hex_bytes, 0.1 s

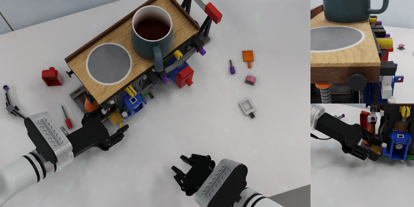R 56 866 130, -56 68 47, 64 -1 77, 24. L -87 873 230, 69 46 56, 62 1 -78, 44. Camera 922, 0 96 30, 100 0 0

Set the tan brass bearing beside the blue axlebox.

7FA8007FF8008008009BF8018007F8800800800751
